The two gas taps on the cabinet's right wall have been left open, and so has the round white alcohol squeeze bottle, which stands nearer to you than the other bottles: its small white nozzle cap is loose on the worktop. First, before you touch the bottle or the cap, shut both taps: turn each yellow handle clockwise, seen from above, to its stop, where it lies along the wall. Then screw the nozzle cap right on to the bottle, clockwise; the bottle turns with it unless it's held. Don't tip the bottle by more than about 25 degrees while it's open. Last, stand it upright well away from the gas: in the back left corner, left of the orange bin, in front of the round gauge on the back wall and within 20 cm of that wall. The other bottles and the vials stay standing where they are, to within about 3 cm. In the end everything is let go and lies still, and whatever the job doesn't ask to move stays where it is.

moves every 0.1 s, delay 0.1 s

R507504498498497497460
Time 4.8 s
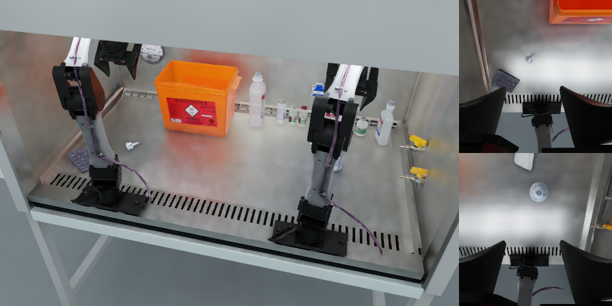C539 R585650492510589544597502474087 L415649536512588545597498476087

R515509496496494494460
R528517493491488489463
R540522490489483485484
R547526489486479482492
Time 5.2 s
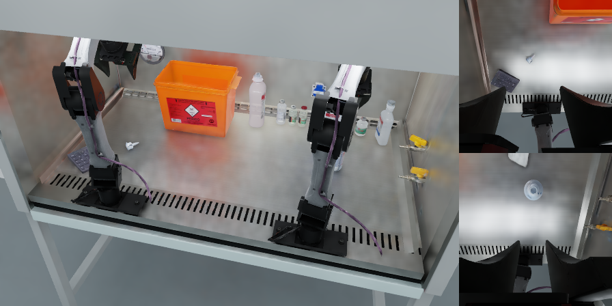C539 R589653491512590541598496480037 L415649536512588545597498476087

R548528488485476481500
R549528488484475481500
R549527487483475480500
R549527487483475480500
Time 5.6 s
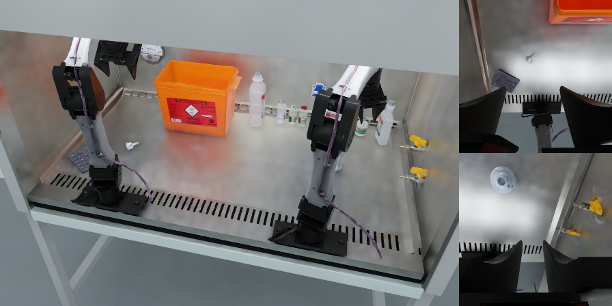C539 R604662487522592533597477501033 L415649536512588545597498476087

R548527486482475481500
R548525484482475481500
R548524484482475481500
R540521485483477483500
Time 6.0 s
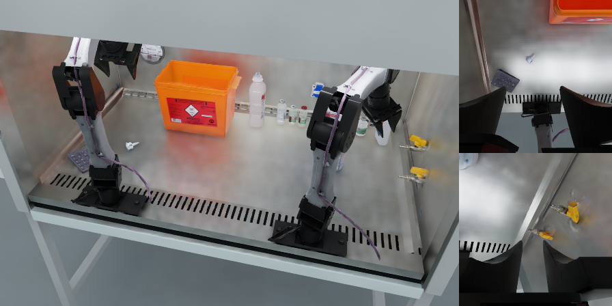C539 R620671484534591526588460526033 L415649536512588545597498476087

R533517487484480486500
R524510490488484489500
R518506492491488492500
R510503494494492495500
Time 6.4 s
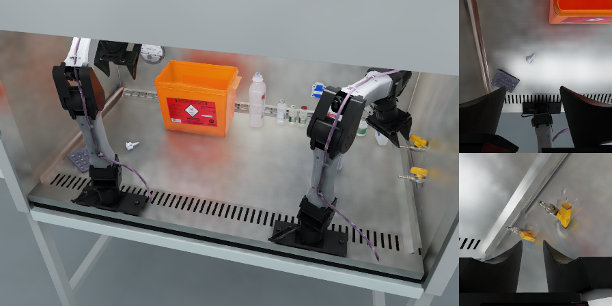C539 R630677481542588521576453546033 L415649536512588545597498476087

R506500496496495497500
R503499497498497498500
R503499498
R502499498
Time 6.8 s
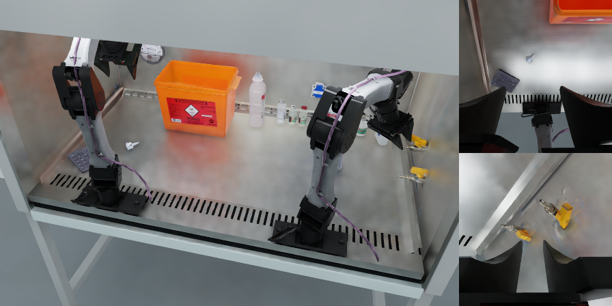C539 R631678481543588520572454551033 L415649536512588545597498476087

R502499498
R502499498
R501499498
hold
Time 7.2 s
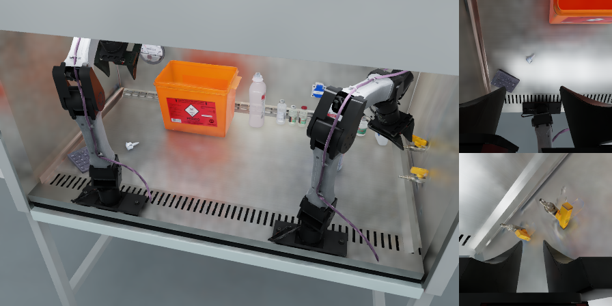C539 R632678480543588519572453552033 L415649536512588545597498476087

hold
R500497500
R500498500
hold
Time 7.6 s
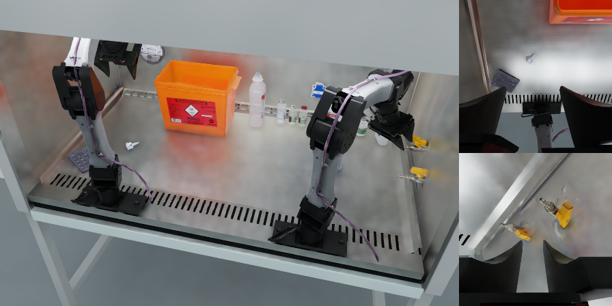C539 R632678480543588519571453552033 L415649536512588545597498476087

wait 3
R500502494498495499500
R501505487495490497500
R501511475489480496500
R501515468485472495500
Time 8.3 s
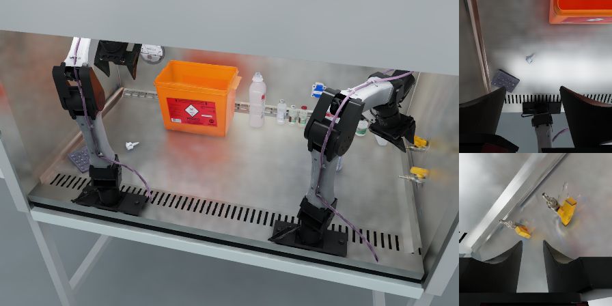C539 R633679476545587519568452556033 L415649536512588545597498476087

R503520472485470495500
R504522481487471496500
R504522495491478499500
R504522504494485501500
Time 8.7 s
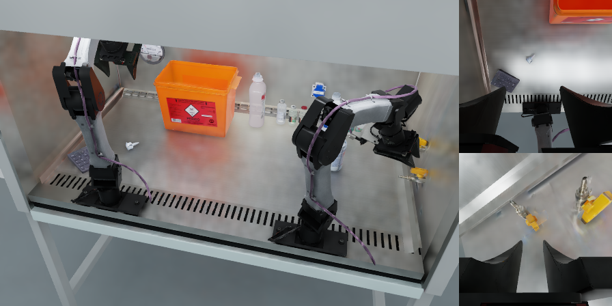C539 R635684465547586517550457575033 L415649536512588545597498476087

R504520509497490502500
R505524508498494503500
R504526506498496504500
R502525505498498505500
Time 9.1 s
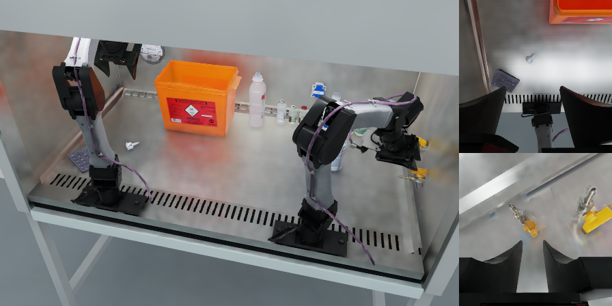C539 R637688467548585519542458581033 L415649536512588545597498476087

R501520505499498505500
R500517504499498504500
R499514504499498504500
R498513503499499504500
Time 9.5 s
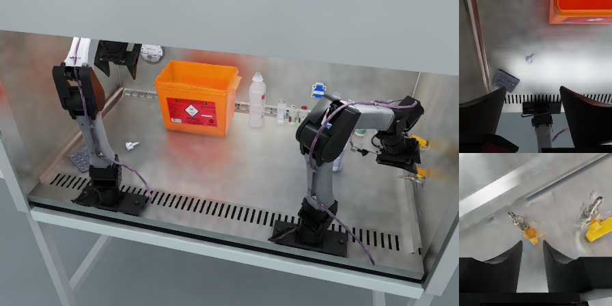C539 R639690467548586519542459581033 L415649536512588545597498476087

R498512503499499504500
R498512503500499504500
R498512503499499504500
R498510502500499504500
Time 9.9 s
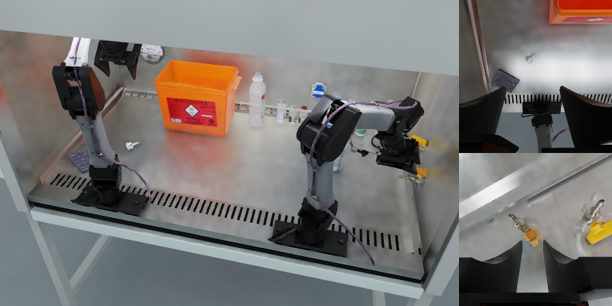C539 R639692467547586519542460581033 L415649536512588545597498476087

R498506502
R498502501
hold
hold
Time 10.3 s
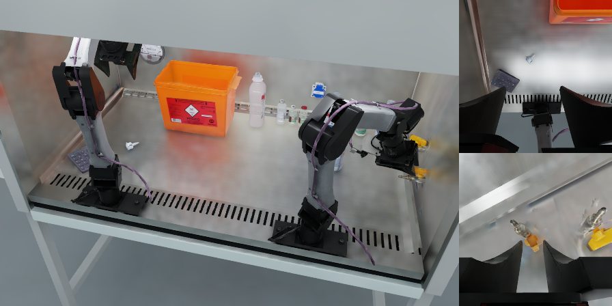C539 R638693468545587520542460582033 L415649536512588545597498476087

hold
R499501499499500500468
R499501498499500500468
R499502498499500500484
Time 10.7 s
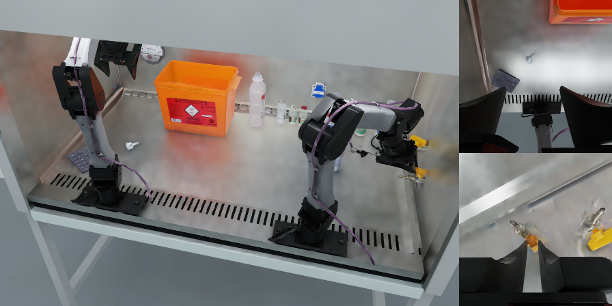C539 R638693468544587520542460582017 L415649536512588545597498476087

R499501498499500500484
R500501500504508502484
R502501502508517504490
R503501504514528507490
R505500505519538509490
R506500505521543510490
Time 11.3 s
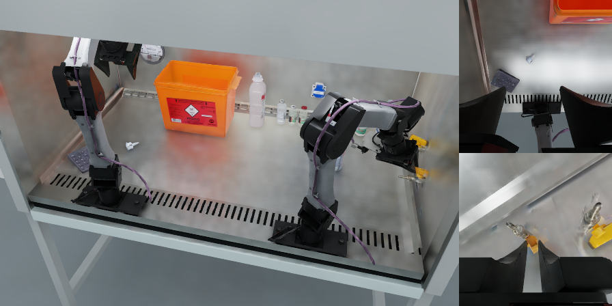C539 R639693469544587520553456573017 L415649536512588545597498476087

R507500504522545510490
R508500502522546510490
R508500502523546510490
R509500500524547510490
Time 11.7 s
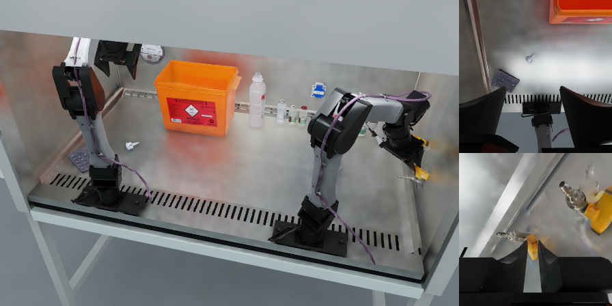C539 R641693471544588519579452537016 L415649536512588545597498476087

R509500499525548511490
R509500498525549511490
R510500497525550512490
R506500497518537509490
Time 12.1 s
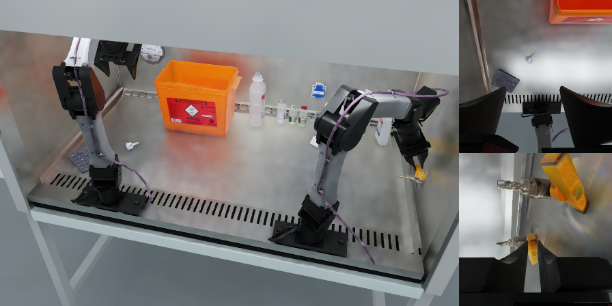C539 R643692471544587520590457489015 L415649536512588545597498476087

R503501499511524505490
R501501499505513503490
R500502499503509502490
R500502499503508502490
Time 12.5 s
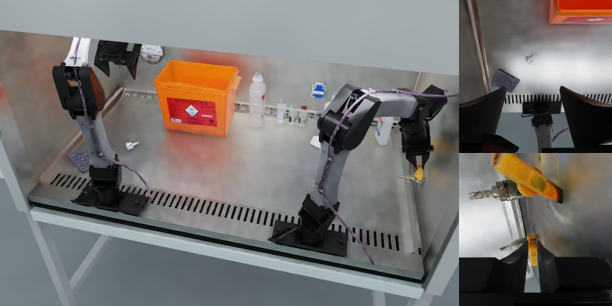C539 R644691471544587520587463468014 L415649536512588545597498476087

R500502499503508502490
R500502499503508502490
R500502499503508502490
R500502499502507502490
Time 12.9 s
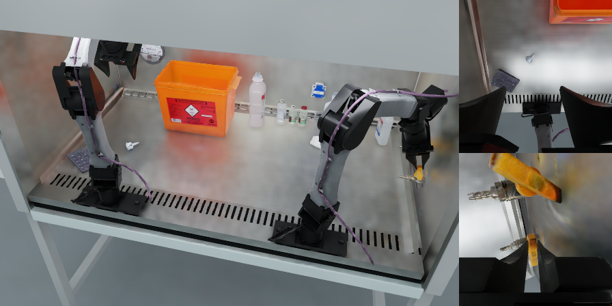C539 R644691471545587520587463466014 L415649536512588545597498476087

R500502499502505502490
R500502499501503502490
R500502500
hold
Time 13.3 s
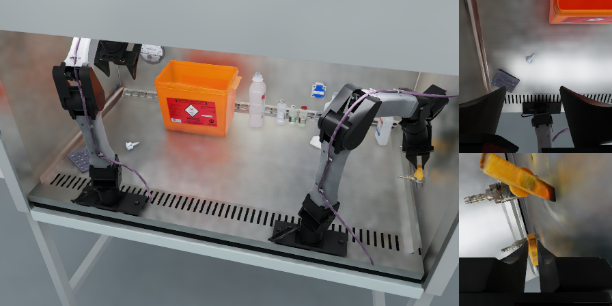C539 R644691471545587520585465461014 L415649536512588545597498476087

hold
R500502499
R499502500
R499500500499499500514
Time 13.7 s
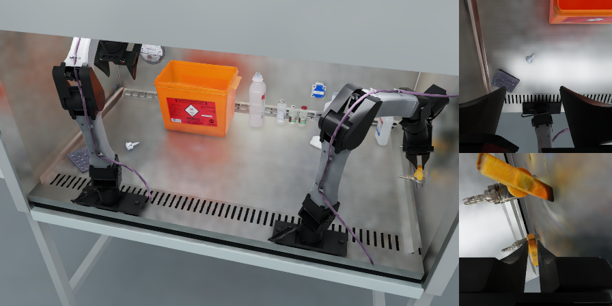C539 R644691471545587520585466460014 L415649536512588545597498476087

R498498500499499500513
R497492500499499500511
R498478502500497496500
R497464504499493495500
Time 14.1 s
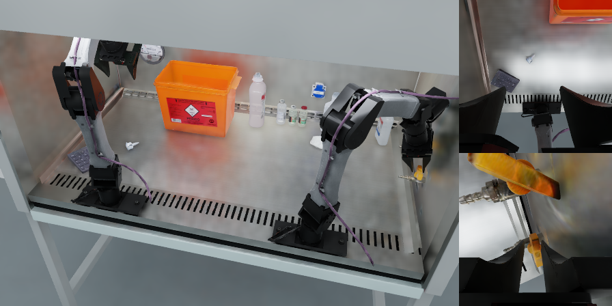C539 R643693470542589517585469458027 L415649536512588545597498476087

R495453506498489494500
R495442513496481491500
R495436520494473487500
R499442531490463483500
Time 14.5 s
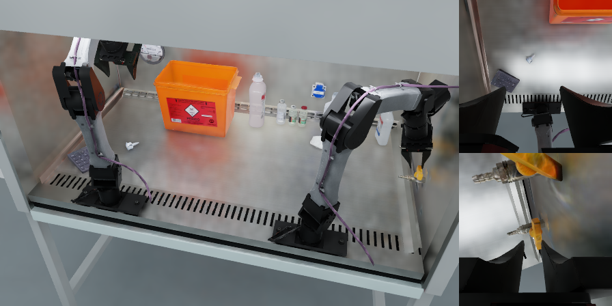C539 R639686468536592514588470464027 L415649536512588545597498476087

R502452536487458482500
R503464538483454482500
R506473539481453482500
R507482539480453483500
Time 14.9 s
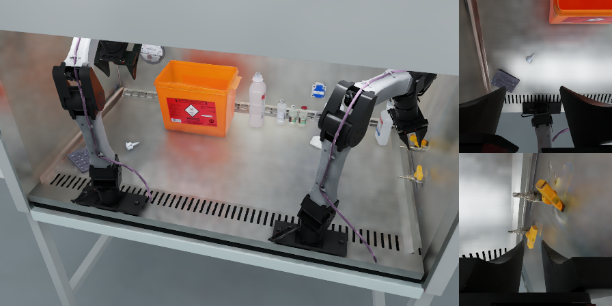C539 R637677479539590518592460501027 L415649536512588545597498476087

R508483540479452483500
R512486536484459484500
R515489532489466485500
R516493523493477488500
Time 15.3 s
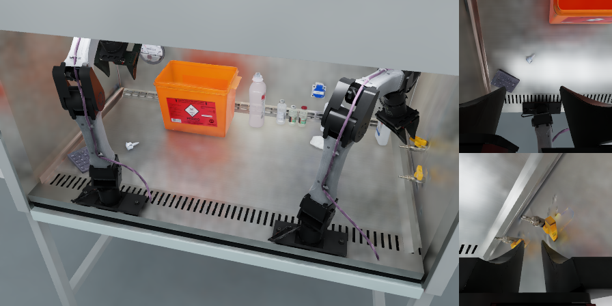C539 R638680489539591516580458542027 L415649536512588545597498476087

R514497516496484490500
R511498513497488492500
R508499509498490494500
R506500507497491495500
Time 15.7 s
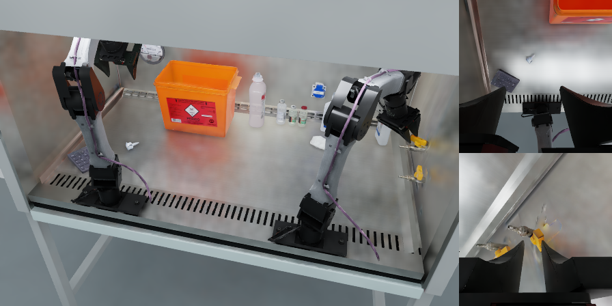C539 R643682493542589518573455551027 L415649536512588545597498476087

R505501507497492495500
R503501506497492496500
R502500505497492497500
R500500504497493497500
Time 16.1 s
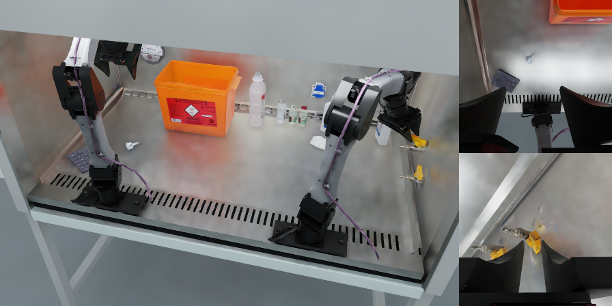C539 R644682494543588518572454552027 L415649536512588545597498476087

R500497504498493497500
R499496503498493497500
R499495503498494497500
R499495502499496498500
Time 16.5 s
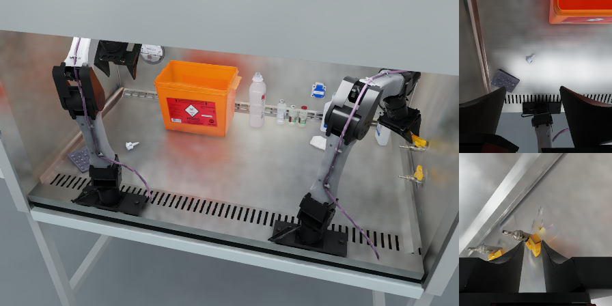C539 R644684494543588518570455556027 L415649536512588545597498476087

R499494501
R499494501
R499494501
R499494501
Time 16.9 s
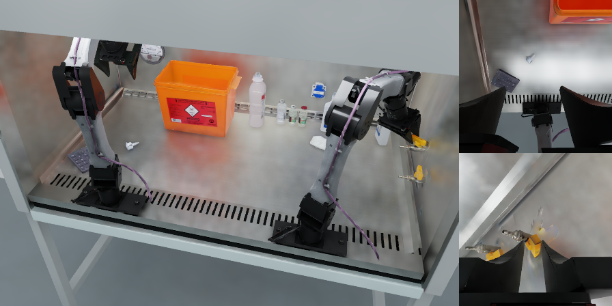C539 R645684494543588518568455558027 L415649536512588545597498476087

R499494501
R499495501
R500497502504504500473
R501500502506508501473
R500503500504508502484
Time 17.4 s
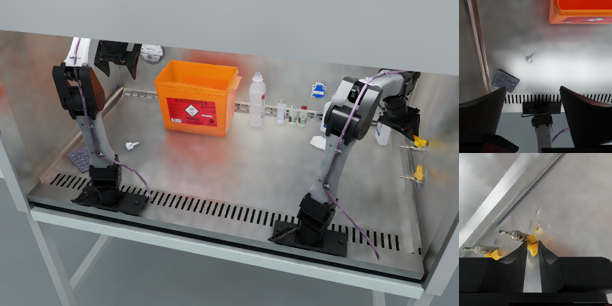C539 R645683495544588519567453557017 L415649536512588545597498476087

R500503500504507502484
R502502501509518505484
R505502503515529507490
R509501504520539509490
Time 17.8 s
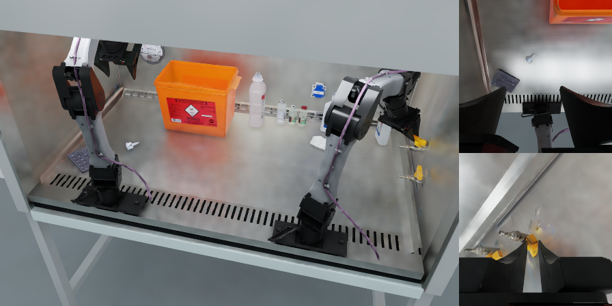C539 R645683495545587519571452552017 L415649536512588545597498476087

R511501504523543511490
R511501504525545512490
R512502503525547512490
R512502501526548512490
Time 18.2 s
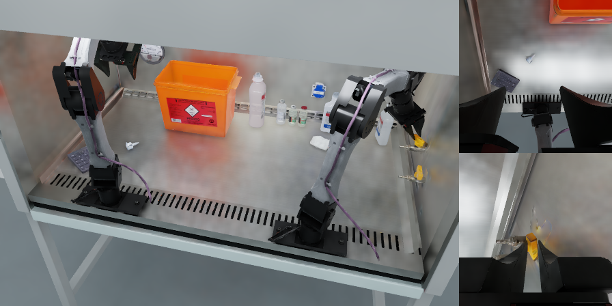C539 R648682496545587518587452514016 L415649536512588545597498476087

R513502499526549512490
R509504500520536510490
R504505501513524507490
R502506502507514505490
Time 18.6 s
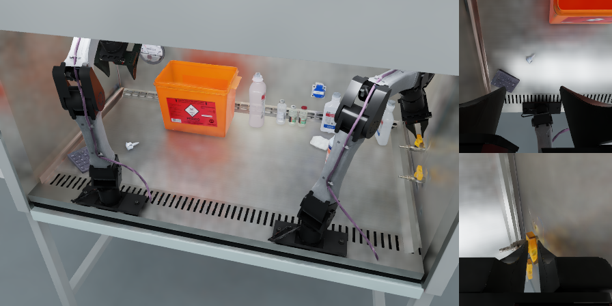C539 R650681496546587519587460471014 L415649536512588545597498476087

R501507502504509504490
R501507502504509504490
R501507502504508504490
R502507501504508504490
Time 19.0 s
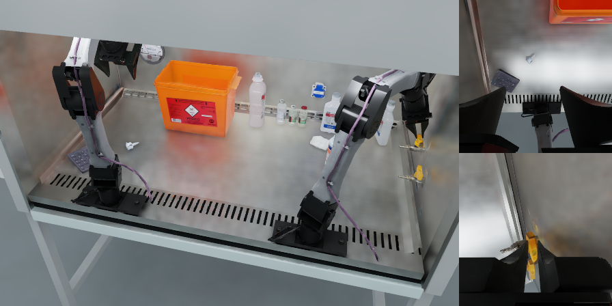C539 R650681496546587519586461468014 L415649536512588545597498476087

R501507501504508504490
R501506502503507504490
R501507502503506504490
R501507502502504503490
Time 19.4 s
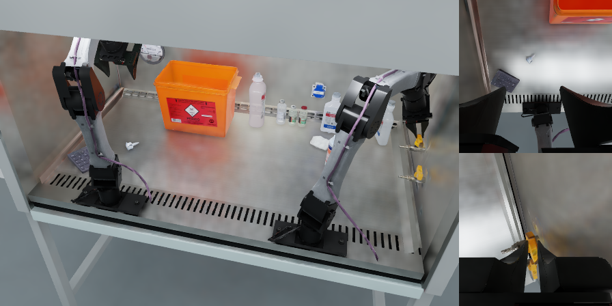C539 R650681496546587519585463463014 L415649536512588545597498476087

R500507502501502502490
R500506502
R500506502
R500506502
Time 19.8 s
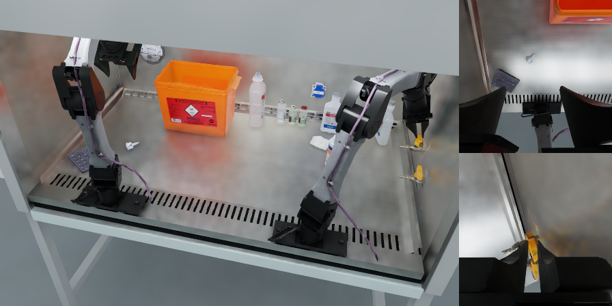C539 R651681496546587519585464461014 L415649536512588545597498476087

R500506502
R500506502
R499505502500500502515 L500500500500500500460
R498503502500500502515 L500500500500500500460
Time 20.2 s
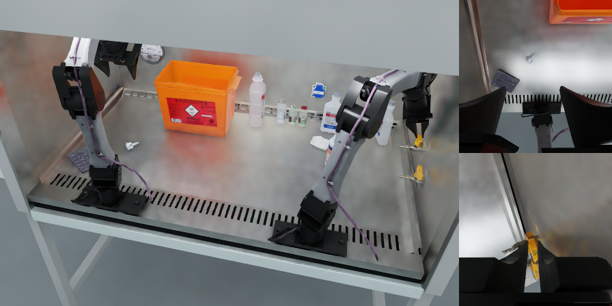C539 R651681496546587519584464460015 L415649536512588545597498476078

R497496502500499501512 L500500500500500500478
R496480499498496498500
R492467499499494497500 L499509499499503501500
R490458499500494496500 L497519499498507501500
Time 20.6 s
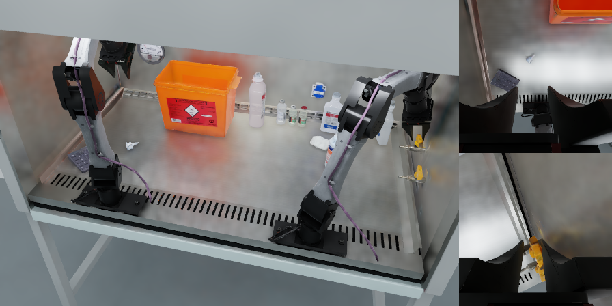C539 R650684496542589517584469456029 L415650536512588545597498476047

R473460498509487496500 L495535497497513503500
R458467498518480497500 L493543494497519503500
R439475494525472500500 L493547491497523503500
R427481493529466504500 L493548492497525503500
